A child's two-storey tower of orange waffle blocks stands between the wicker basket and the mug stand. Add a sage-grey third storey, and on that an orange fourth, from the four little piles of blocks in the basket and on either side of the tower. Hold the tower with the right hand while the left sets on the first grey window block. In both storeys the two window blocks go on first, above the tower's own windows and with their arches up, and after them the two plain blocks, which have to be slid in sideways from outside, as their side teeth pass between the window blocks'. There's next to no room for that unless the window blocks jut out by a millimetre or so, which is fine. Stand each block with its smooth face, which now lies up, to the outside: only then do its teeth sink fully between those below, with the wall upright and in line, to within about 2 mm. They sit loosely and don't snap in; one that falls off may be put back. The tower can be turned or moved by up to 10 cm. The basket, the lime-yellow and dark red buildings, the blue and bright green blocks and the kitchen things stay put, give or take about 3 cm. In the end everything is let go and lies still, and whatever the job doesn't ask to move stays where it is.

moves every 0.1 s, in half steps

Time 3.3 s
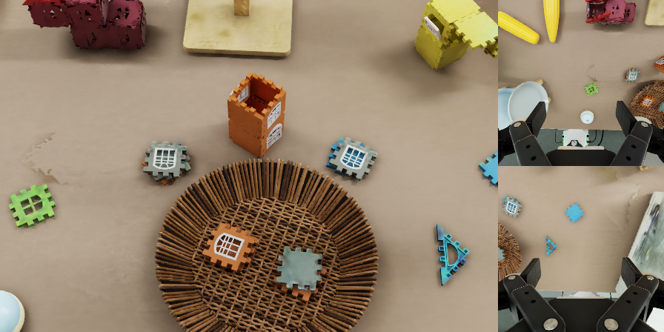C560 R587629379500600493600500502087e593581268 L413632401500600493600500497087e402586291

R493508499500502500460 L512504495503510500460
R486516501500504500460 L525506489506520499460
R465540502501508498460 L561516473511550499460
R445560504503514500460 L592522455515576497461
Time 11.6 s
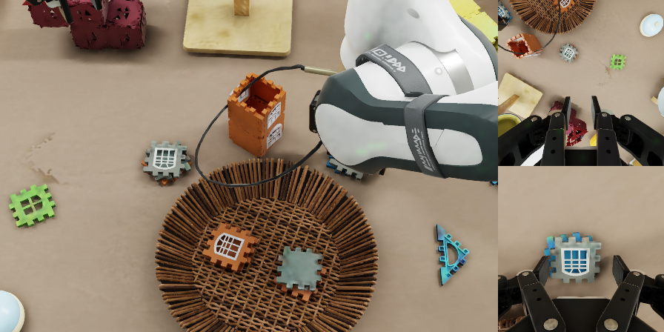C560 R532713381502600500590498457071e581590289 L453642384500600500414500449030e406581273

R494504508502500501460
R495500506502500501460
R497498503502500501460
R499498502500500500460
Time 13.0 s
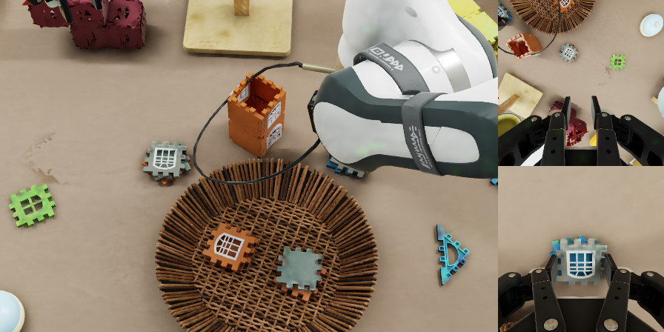C560 R531713383501600501590500457054e581590289 L453642384500600500414500449030e406581273

R498422493499502504490
R484392469496512517490
R468374445493524533490
R442376407487540559490
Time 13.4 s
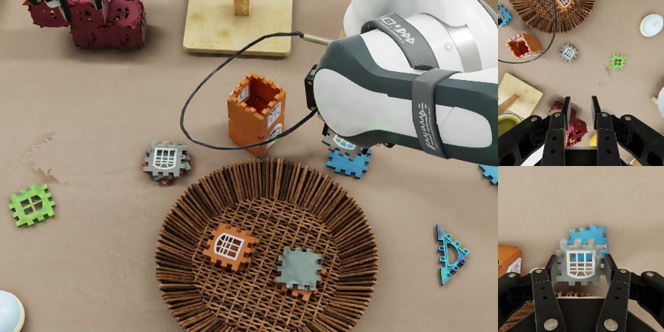C560 R526700382490600501585509449054e582587283 L453642384500600500414500449030e406581273

R427386379483550580490
R424410364477554587490 L501500498500500500540
R452440392483542567490 L501500498500500500540
R452452398481544567490 L503500500500500500540
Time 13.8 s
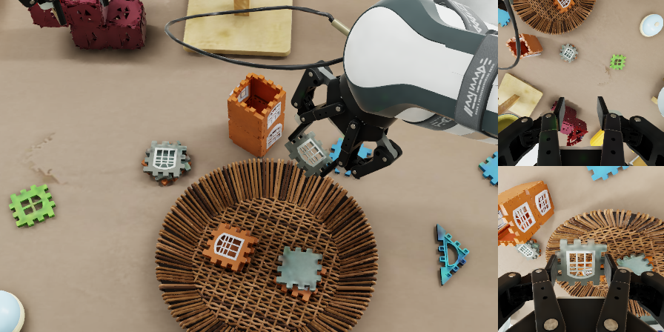C560 R513687367452588496561531427054e585582268 L453642384500600500414500449051e407581273

R469468428486532548490 L503500500500498500539
R447460432475538565490 L526500506500492500526
R427448434465542580490 L549500510498486499513
R404434443451542597490 L594510521498476499500
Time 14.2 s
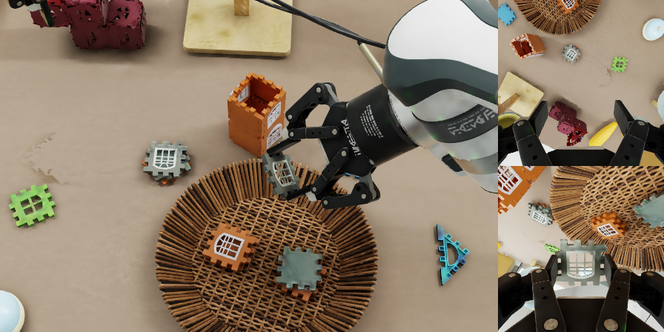C560 R502682357425566497532533411054e586581262 L456641384500600501416501445083e408581275

R400428458441540605490 L629524529497468500500
R407426480440530601490 L658562538497462500500
R413434498441524596490 L674594544497458500500
R433452509453514575490 L671630548497458500500
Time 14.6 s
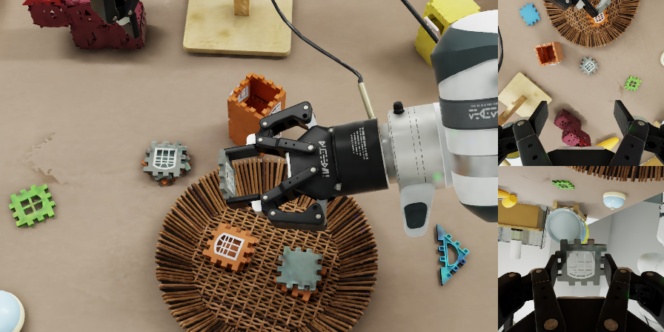C560 R488672351402521496506511401054e586581267 L477649386499600500428499430083e413585285

R449466515465510557490 L664654553500460497500
R472478515481506536490 L629660548501468498500
R483478517492506522490 L599658541503476497500
R493478518500506513490 L561632530503484497500
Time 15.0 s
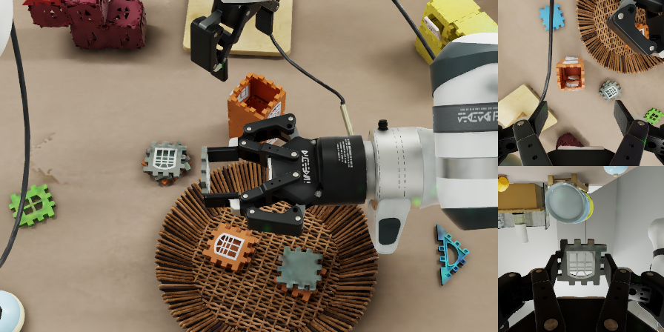C560 R483671352400504497503499400054e584584275 L495672390498600498440498420083e421592298

R497478516502504510490 L535608521503492497500
R498478512504504508490 L517576514503496497500
R498480512504504508490 L509554508
R499486510503504505490 L506532505505498497500
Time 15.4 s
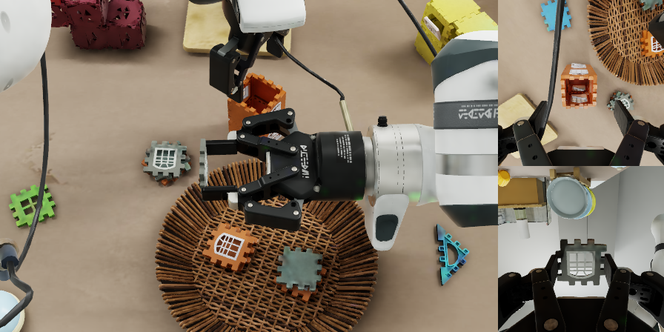C560 R483669353400502498502499400054e584584276 L498684392499600497442497419083e423596302

R501492506 L505520504505498497500
L503512503
L502510501
L500510503
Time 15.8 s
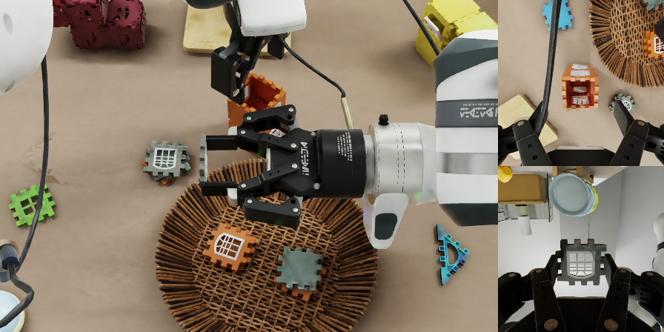C560 R483668353400501499501500400054e584584276 L498685392499600498442498418083e424596302

L500510503
L500508500
L498504499
hold
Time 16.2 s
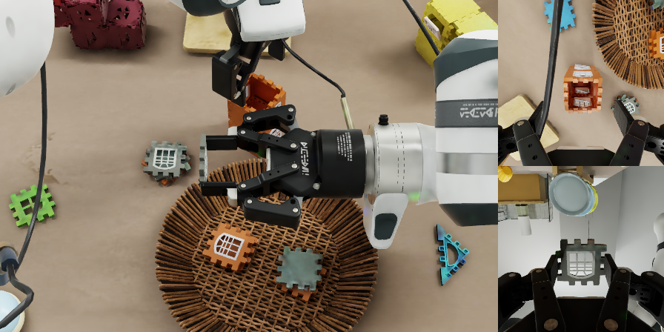C560 R483668353400501499501500400054e584584276 L498686393500600499443500418083e423596302

L498496496
L498496496
L500496497
hold
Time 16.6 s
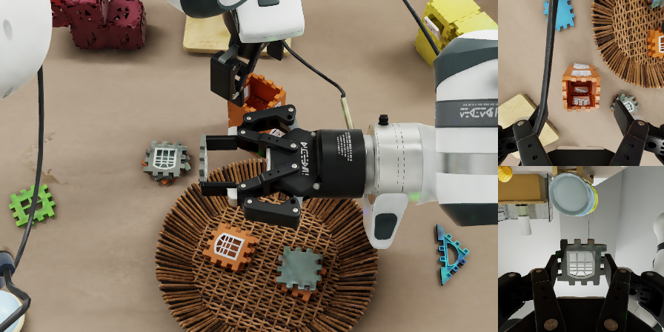C560 R483668353400501499501500400054e584584276 L498686392500600500443500418083e423595301

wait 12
L503508500
L502516501
L502532501
L502544501
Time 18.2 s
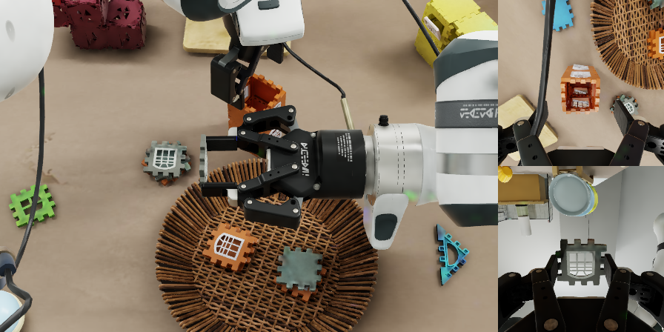C560 R483668353400501499501500400054e584584276 L498688392500600499443500418083e423596302

L502542501
L499538502
L499532502
L497526503
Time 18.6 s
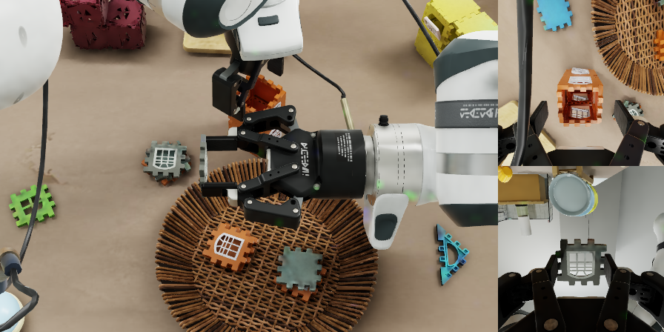C560 R483668353400501499501500400054e584584276 L498693392501600499443499418083e424597303

L499524504
L499518504
L499518504
L499518504
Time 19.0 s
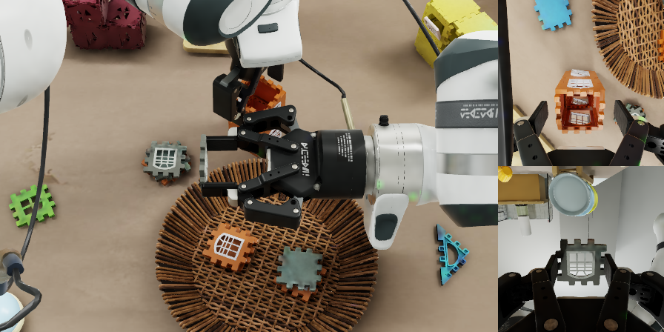C560 R483668353400501499501500400054e584584276 L498696392501600499443499418083e424597304

L499518504
L496514505503500503488
L496512505503500503488
L498506506503502503479
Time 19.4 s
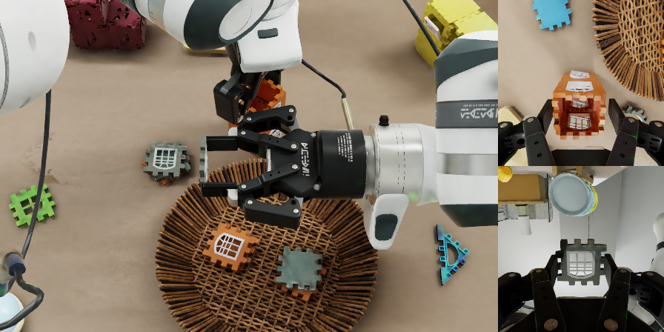C560 R483668353400501499501500400054e584584276 L498698391501600498443499418071e424597304

L498504506503502503490
L498502506503502503491
L498502506
L498502506
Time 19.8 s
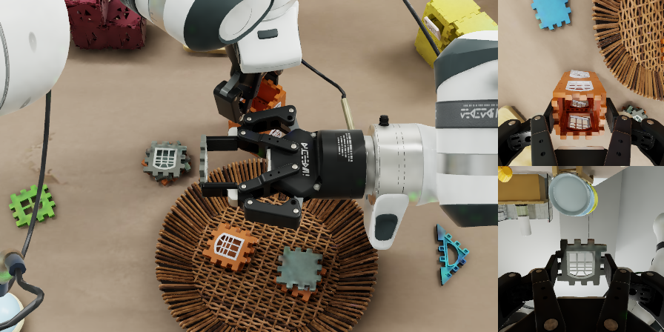C560 R483668353400501499501500400054e584584276 L498698392500600499442499418061e424598304

L499502504
hold
hold
hold
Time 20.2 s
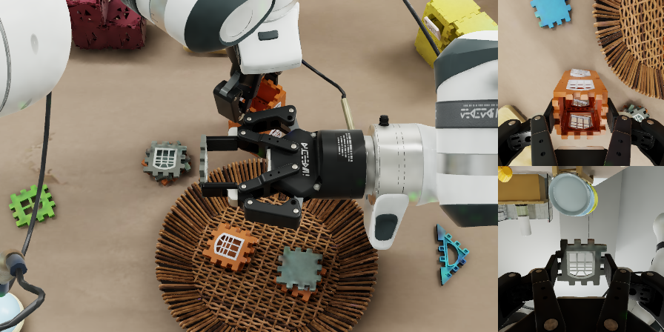C560 R483668353400501499501500400054e584584276 L498698392500600500442499419061e425598304

hold
L500500500500498500460
L500500500500500500460
L500500500500500500460
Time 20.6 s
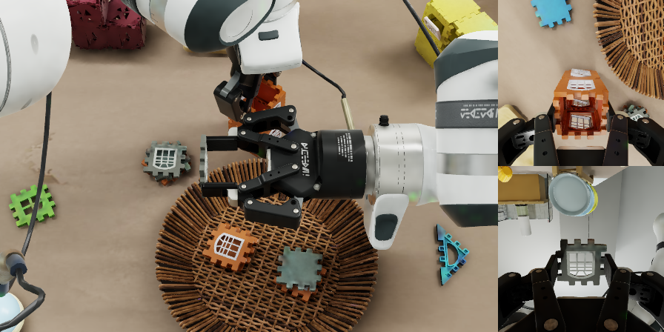C560 R483668353400501499501500400054e584584276 L498698392500600500442499418056e425598304

L500500500500500500460
L500500500500500500460
L500500500500500500460
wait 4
L500500500500504500490
L500500500500508500490
L500500500500520500490
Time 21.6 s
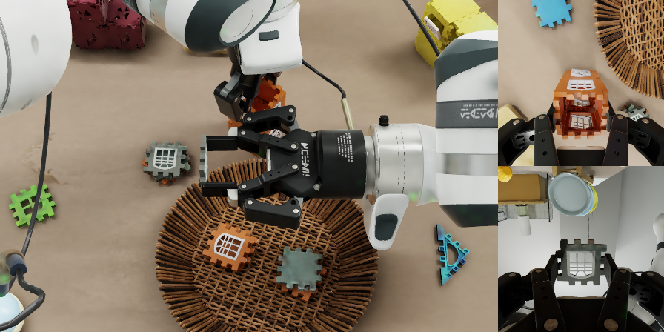C560 R483668353400501499501500400054e584584276 L498698392499600500442499419056e425598304

L500500500500532500490
L500500500498546499490
L500500500498554499490
L499500502498558499490
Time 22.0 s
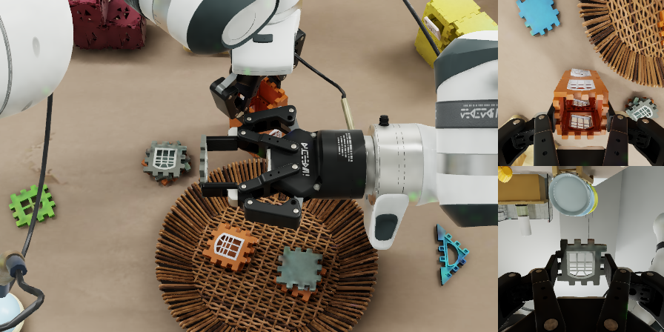C560 R483668353400501499501500400054e584584276 L498698392499600500427499432056e424598304

L496500502498560499490
L496500502497562497490
L496500502497562497490
L496500502497562497490
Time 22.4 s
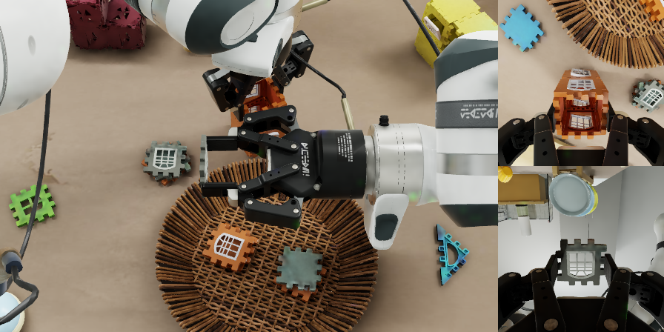C560 R483668353400501499501500400054e584584276 L498698392499600500411499455056e424598305

L496500502498562499490
L496500502498562499490
L497500500498560499490
L497500500498552499490
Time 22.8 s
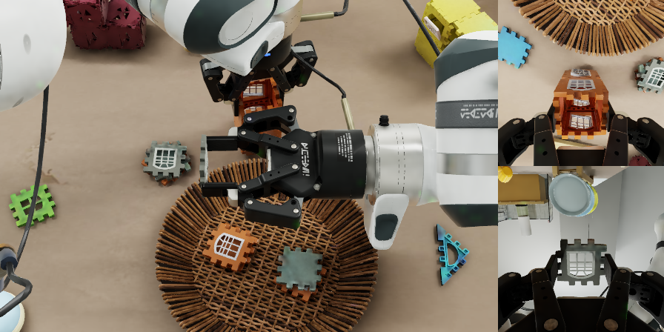C560 R483668353400501499501500400054e584584276 L498698392499600501401499484056e423598306

L496500499498544499490
L496500499498532499490
L496500499497524497490
L496500499497516497490
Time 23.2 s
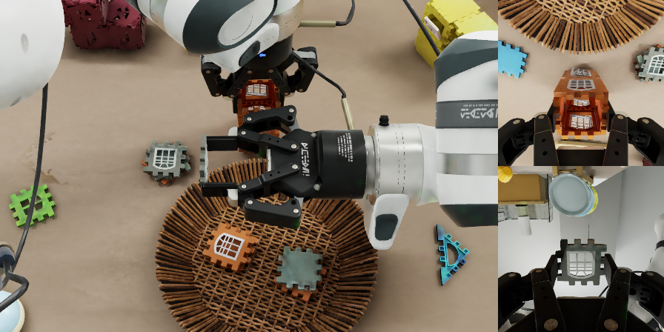C560 R483668353400501499501500400054e584584276 L499698392499600501400499495056e422598306

L494500501498510499490
L496500499498508499490
L496500499498506499490
L496500499
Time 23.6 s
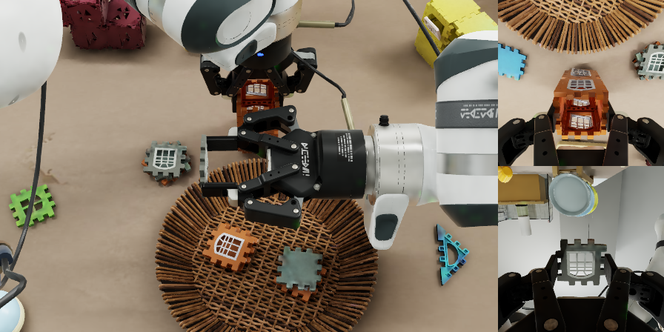C560 R483668353400501499501500400054e584584276 L498698392499600500400499497056e422598306

L496500499
hold
hold
hold
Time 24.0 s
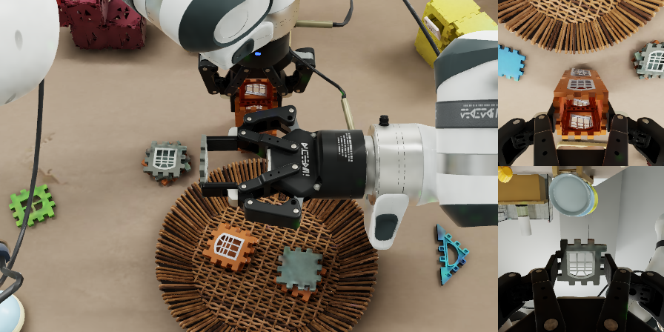C560 R483668353400501499501500400054e584584276 L498698393500600500400500499056e421598306

hold
L500500497500500500524
L500500497500500500524
L500500497500500500524
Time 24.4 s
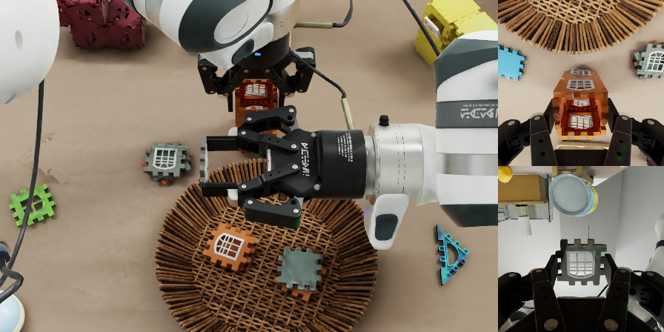C560 R483668353400501499501500400054e584584276 L498699392499600500400499499069e421598306

L498498499500500500517
L502496501
L502496501
L502496501
L502496501
L500496500
L500496500
L500496500
hold
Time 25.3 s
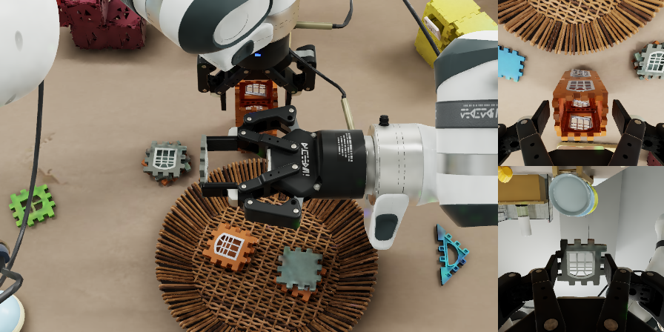C560 R483668353400501499501500400054e584584276 L498698392500600500400500499079e421598306

L500484500
L500472500
L500434500
L500400497
